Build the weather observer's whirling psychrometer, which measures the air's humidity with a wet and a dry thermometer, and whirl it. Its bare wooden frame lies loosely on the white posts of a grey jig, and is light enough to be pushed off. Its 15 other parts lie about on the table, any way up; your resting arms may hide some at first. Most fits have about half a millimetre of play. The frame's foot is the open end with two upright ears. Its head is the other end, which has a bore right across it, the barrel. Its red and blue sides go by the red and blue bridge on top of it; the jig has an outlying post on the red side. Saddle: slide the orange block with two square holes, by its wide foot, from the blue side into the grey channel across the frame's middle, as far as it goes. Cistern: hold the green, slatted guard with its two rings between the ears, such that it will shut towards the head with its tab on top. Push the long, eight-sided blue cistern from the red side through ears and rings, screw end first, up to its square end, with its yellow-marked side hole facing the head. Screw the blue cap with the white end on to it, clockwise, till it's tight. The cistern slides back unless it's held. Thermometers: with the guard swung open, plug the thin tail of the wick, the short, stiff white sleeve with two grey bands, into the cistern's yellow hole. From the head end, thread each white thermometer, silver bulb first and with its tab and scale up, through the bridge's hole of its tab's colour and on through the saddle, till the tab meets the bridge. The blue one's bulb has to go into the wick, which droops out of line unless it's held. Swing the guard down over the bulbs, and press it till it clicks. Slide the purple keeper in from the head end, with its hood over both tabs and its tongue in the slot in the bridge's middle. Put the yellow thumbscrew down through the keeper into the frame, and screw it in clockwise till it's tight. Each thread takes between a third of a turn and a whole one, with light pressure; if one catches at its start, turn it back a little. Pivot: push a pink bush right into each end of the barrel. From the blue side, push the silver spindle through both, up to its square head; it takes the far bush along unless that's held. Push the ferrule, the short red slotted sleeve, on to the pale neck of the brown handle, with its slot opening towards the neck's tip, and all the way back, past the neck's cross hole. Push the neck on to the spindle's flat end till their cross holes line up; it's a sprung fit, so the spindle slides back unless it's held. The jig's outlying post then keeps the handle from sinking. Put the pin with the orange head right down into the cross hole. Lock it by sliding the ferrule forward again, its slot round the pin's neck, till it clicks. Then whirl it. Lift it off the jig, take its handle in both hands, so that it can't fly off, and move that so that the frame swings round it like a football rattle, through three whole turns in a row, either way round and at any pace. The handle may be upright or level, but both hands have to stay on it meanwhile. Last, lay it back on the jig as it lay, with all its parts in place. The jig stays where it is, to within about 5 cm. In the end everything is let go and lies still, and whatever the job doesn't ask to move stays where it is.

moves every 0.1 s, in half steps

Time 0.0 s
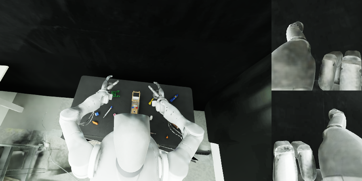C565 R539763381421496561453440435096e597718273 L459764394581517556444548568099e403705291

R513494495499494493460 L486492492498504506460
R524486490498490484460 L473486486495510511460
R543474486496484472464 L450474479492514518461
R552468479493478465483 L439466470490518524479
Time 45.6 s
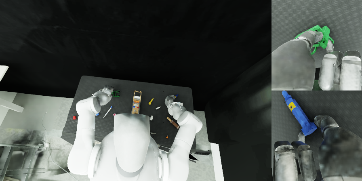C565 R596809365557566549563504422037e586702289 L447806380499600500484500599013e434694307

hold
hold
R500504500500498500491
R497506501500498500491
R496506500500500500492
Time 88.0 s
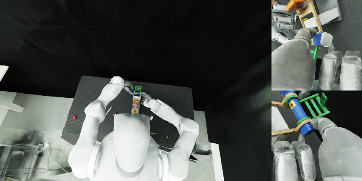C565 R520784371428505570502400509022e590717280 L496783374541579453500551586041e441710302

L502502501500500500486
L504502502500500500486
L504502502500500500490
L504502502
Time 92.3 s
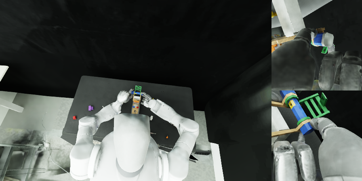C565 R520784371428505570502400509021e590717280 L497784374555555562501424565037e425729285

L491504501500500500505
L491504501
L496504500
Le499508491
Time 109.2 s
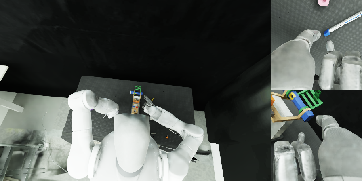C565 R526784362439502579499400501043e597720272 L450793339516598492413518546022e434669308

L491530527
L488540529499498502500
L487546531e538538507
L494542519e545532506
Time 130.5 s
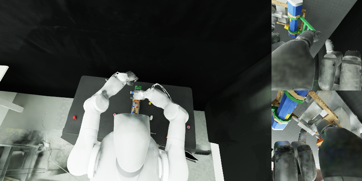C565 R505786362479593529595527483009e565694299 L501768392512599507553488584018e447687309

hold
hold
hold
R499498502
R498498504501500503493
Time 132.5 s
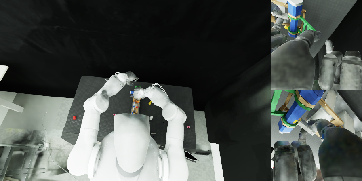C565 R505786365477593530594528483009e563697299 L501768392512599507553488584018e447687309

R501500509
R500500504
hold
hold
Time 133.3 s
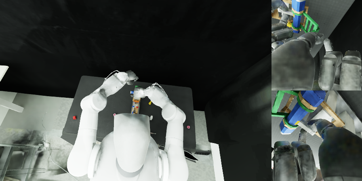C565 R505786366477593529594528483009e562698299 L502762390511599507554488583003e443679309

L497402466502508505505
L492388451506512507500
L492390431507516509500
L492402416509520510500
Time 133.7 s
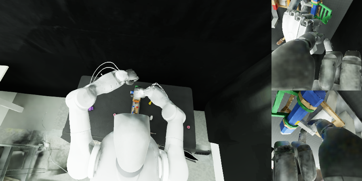C565 R505786366477593529594528483009e562698299 L501740377507599510564488576003e433656304

L491416403508522512500
L491448392510524513500
L493474384511528515500
L493514384509528515500
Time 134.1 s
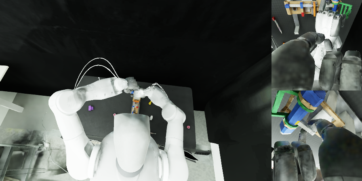C565 R505786366477593529594528483009e562698299 L499732352499599516578491562003e426641295

L493542388510526513500
L493570397508522512500
L495586409506522511500
L496606416504520510500
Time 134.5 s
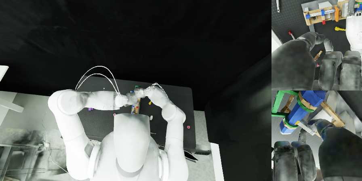C565 R505786366477593529594528483009e562698299 L498748332493597523588495547003e428641296

L497614425505516509500
L497624436503514508500
L497630446501512507500
L498614464500510504500
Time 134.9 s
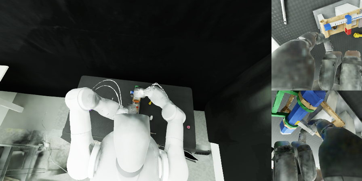C565 R505786366477593529594528483009e562698299 L497773320491596526592498538003e438654304

L499596478501506503500
L499564493
L500536500e483544510
L500516504e476526505
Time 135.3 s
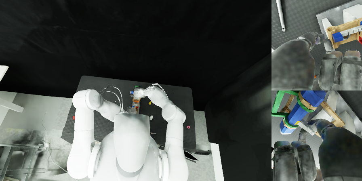C565 R505786366477593529594528483009e562698299 L497785319491596527593499537003e440666308

L497506501
hold
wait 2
L499502502
L500502506
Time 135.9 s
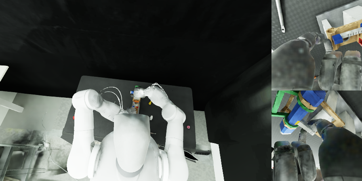C565 R505786366477593529594528483009e562698299 L497786319491596527593499537003e439667308

L502502510
L502500510e485510500
L502500510e480510500
L501500513
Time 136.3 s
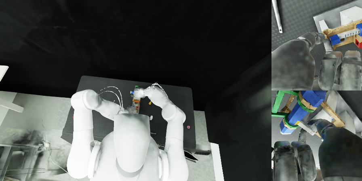C565 R505786366477593529594528483009e562698299 L498786322491596527593499537003e437668308

L502500512
L502500512
L502500512
L502500512
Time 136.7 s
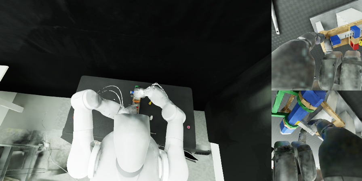C565 R505786366477593529594528483009e562698299 L498785324490596527593499537003e437668308

L502500505
Le489506500
Le489506500
hold
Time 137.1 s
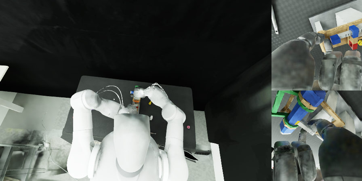C565 R505786366477593529594528483009e562698299 L498785325491596527593499537003e436669308

hold
hold
L500500506
L502500512
L502500512
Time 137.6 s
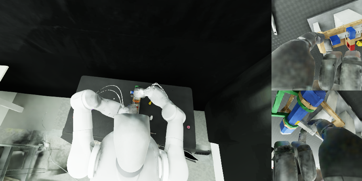C565 R505786366477593529594528483009e562698299 L498785327490596527593499537003e436669308

L502500512
L501500507
hold
hold
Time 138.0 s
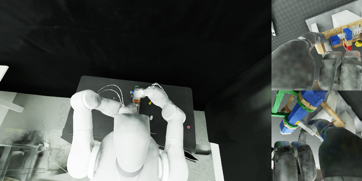C565 R505786366477593529594528483009e562698299 L498785328490596527593499537003e436669308

hold
L500500504
L502500510
L502500510
L502500512
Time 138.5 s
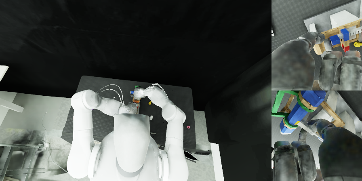C565 R505786366477593529594528483009e562698299 L499785329491596527593499537003e436670308

L502500512
L501500513
L501500507
hold
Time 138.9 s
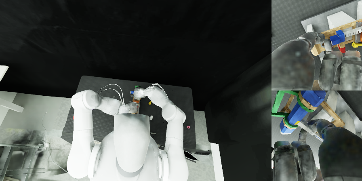C565 R505786366477593529594528483009e562698299 L499785331491596527593499537003e436670308

hold
hold
R500500500500500500514
R500500500500500500506
R502498501500500500513
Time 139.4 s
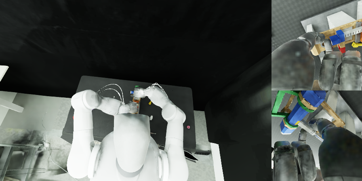C565 R505786366477593530594528483015e562698299 L499785331491596527593499537003e436670308

R504496502500500500508
R502498501500500500505
hold
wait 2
R505478493
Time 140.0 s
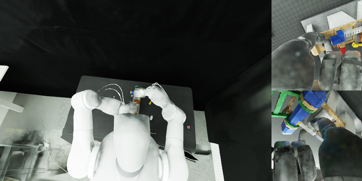C565 R505785367477593530594528483020e562698299 L499785331491596527593499537003e436670308

R510458487
R530460471493512506500
R541472448482522512500
R553490436476532516500
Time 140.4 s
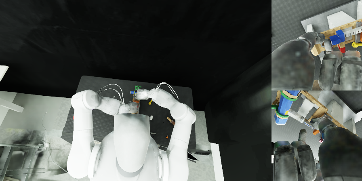C565 R511778357474594524590532470020e575687296 L499785331491596527593499537003e436670308

R556506430473538519500
R555516426471542518500e586502456
R552518424470542515500e581506452
R548518423470542515500
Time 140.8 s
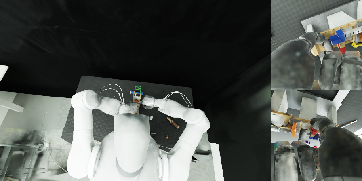C565 R522781340467594511571532438020e592686287 L499785331491596527593499537003e436670308

R544518421470542515500
R541520419470544514500
R537520418469544511500
R531518416467542510500
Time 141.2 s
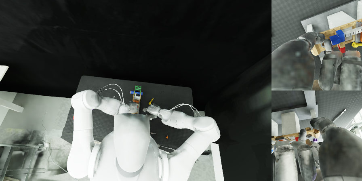C565 R529786322460592501544520413020e604688276 L499785331491596527593499537003e436670308

R528518414468542508500
R524518412468542508500
R520518411468542508500
R515520409466540508500
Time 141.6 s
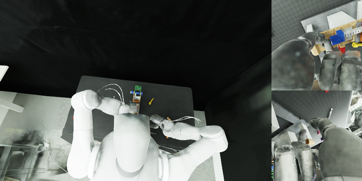C565 R534789303454588493514499401020e612690265 L499785331491596527593499537003e436670308

R508520408465540507500
R504518424472532505500
R502516440478524506500
R500510470488514503500
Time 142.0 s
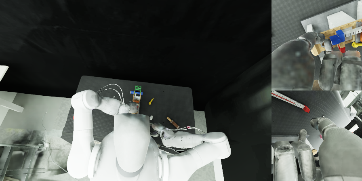C565 R534793289448585487494481402020e615692258 L499785331491596527593499537003e436670308

R501504492
hold
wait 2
L499486491
L500470485
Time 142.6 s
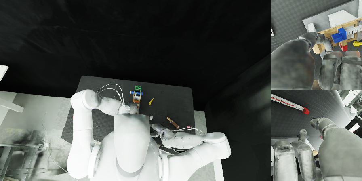C565 R534793288448584486492479402020e616693258 L499784330490596527593499536003e436668308

L500458489
L499454491
L500472496
L500492500
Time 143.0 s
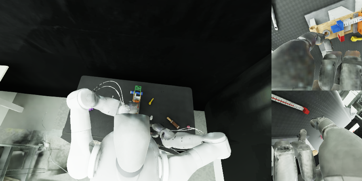C565 R534793288448584486492479402020e615693258 L499777328491596527593499537003e434663307

hold
hold
R485514500
R471530501
R462542497
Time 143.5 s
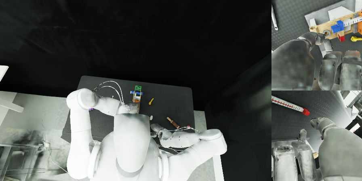C565 R531797288448584487492480402020e612696263 L499777328491596527593499537003e434663307

R458546495
R467540495
R476534494
R484528496
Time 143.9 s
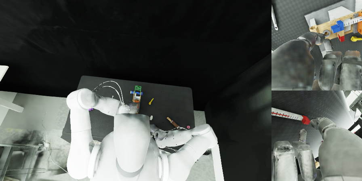C565 R525805288448584486492480402020e606703270 L499777328491596527593499537003e434663307

R489522495e493526497
R493516497e499522491
R497514497
R496510498
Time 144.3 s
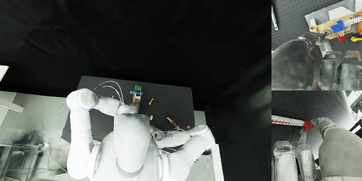C565 R523809287448584486492479402020e605707270 L499777328491596527593499537003e434663307

R496508498
R498506499
Re503506493
hold
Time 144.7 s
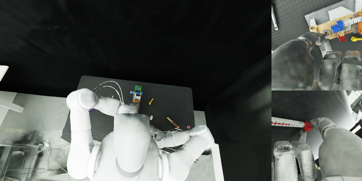C565 R523809287448584486492479402020e605709270 L499777328491596527593499537003e434663307

hold
hold
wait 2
R497502501502500501492
R495504502502500501492
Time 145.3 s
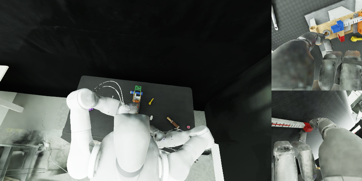C565 R523810287448584487492480402016e605709269 L499777328491596527593499537003e434663307

R496504500
R497504501
R497504501
R497502501500502500487e504508491
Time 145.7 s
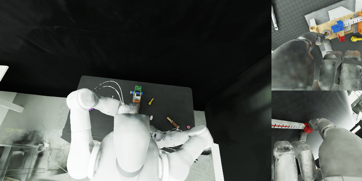C565 R522811288447584487492480402011e604710270 L499777328491596527593499537003e434663307

R500500500500502500487e505506489
R503502499498500499495
R501500498498500499495
R501500498500500500495
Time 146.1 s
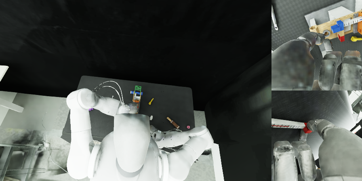C565 R522811287448584487492480402007e605710269 L499777328491596527593499537003e434663307

hold
hold
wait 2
R500478500
R500456500
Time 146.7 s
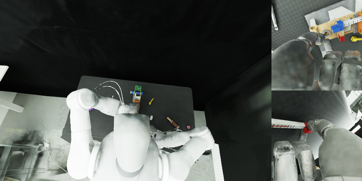C565 R522807287447584487492480402007e607708267 L499777328491596527593499537003e434663307

R512430523503502499495
R522414540
R542418570508504497495
R554426592512506498495
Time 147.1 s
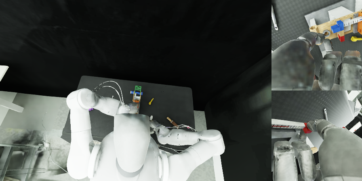C565 R528791298448585491491483402007e613698262 L499777328491596527593499537003e434663307

R563450607513508499495
R567472613514508497495
R564500610512506497495
R563522609512506497495
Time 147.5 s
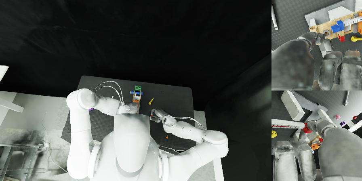C565 R542788322450586502485493401007e614694260 L499777328491596527593499537003e434663307

R550538588510504498495
R538546570507502499495
R527548550504502500495
R519546538504502500495
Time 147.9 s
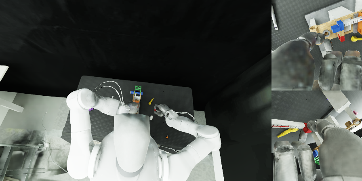C565 R551797336451587508482499402007e609699268 L499777328491596527593499537003e434663307

R513542525
R508538517
R504532510
R500528504
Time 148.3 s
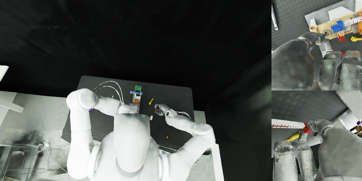C565 R553804339451587508482499402007e606704271 L499777328491596527593499537003e434663307

R499524502502500501495
R499520502
R498516499
R498512499
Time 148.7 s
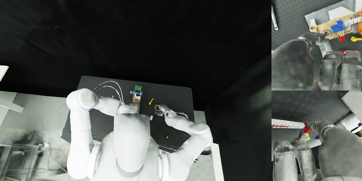C565 R553809339451587509482500402007e604707272 L499777328491596527593499537003e434663307

R498510499
R499508502
R499506502
R498506499
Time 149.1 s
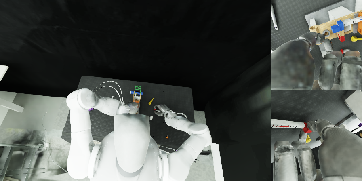C565 R553810340451587509482500402007e603708273 L499777328491596527593499537003e434663307

hold
hold
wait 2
R499500502500500500514
R500500500500500500506
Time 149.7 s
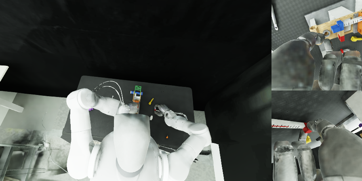C565 R552811340451587509482500402010e603709273 L499777328491596527593499537003e434663307

R503500499500500500522
R505498498500500500518
R506498496500500500510
R505500498
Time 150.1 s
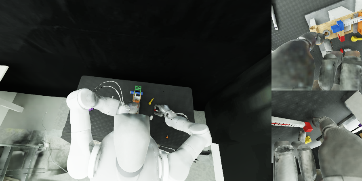C565 R553810339450586509482500402028e603708272 L499777328491596527593499537003e434663307

hold
hold
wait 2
R507482499
R514462497
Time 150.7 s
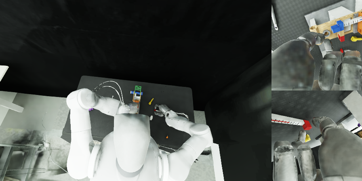C565 R554808339450586509483500402028e604706271 L499777328491596527593499537003e434663307

R515456489497504481495
R512456481491506464495
R509456480490508452500
R506460474489510443500
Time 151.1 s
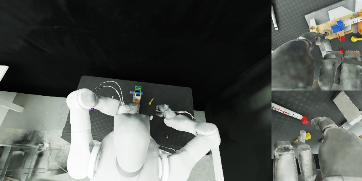C565 R557799334478597504477499403025e606694272 L499777328491596527593499537003e434663307

R500466478491506450500
R500474485492504462500
R499488491495502481500
R503484512504498491500e466464529
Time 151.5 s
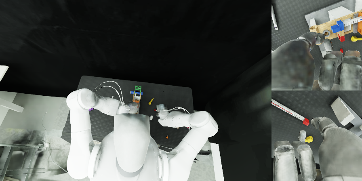C565 R557795331500600500475500403025e597681283 L499777328491596527593499537003e434663307

hold
hold
hold
hold
R495514513500502500500
